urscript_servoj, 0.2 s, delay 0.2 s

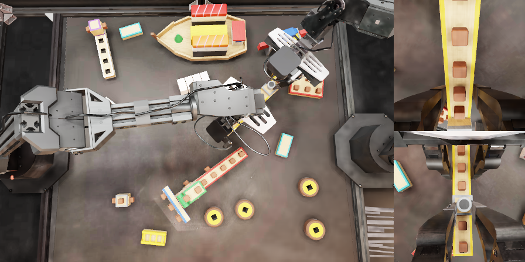R joints -45 1 27 29 67 -100, 163 -176 114, -36 30 -88, 73 68 -6, 16. L joints 7 47 -35 12 62 143, 127 -141 52, 19 -29 -94, 75 66 -6, 31. Camera -29 15 697, 13 0 -99, -1 -100 0
servoj([-0.7846, 0.0095, 0.4649, 0.5063, 1.1712, -1.7504]) # right
rq_move(186) # right
servoj([0.1281, 0.8150, -0.6180, 0.2013, 1.0828, 2.4973]) # left
rq_move(120) # left

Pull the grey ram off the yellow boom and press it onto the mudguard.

servoj([-0.7956, -0.0326, 0.4438, 0.5440, 1.1813, -1.7581]) # right
rq_move(255) # right
servoj([0.1323, 0.8408, -0.5947, 0.1939, 1.1155, 2.4912]) # left
rq_move(255) # left
